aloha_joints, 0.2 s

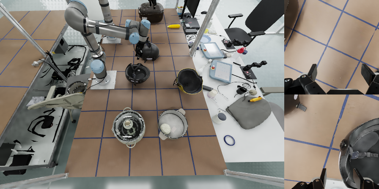R joints 96 -92 109 -92 -99 -9, 369 -240 202, -27 -19 -94, 29 -95 11, 55. L joints -71 -90 -92 -79 90 -6, 549 425 344, 15 6 -99, 43 -90 1, 87. Camera 417 -1118 993, -1 49 -87, 100 -1 -1
[-1.237, -1.566, -1.600, -1.372, 1.576, -0.111, 1.00, 1.683, -1.613, 1.910, -1.599, -1.735, -0.154, 0.63]

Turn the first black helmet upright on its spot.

[-1.237, -1.566, -1.600, -1.372, 1.576, -0.111, 1.00, 1.691, -1.605, 1.975, -1.647, -1.769, -0.088, 0.62]
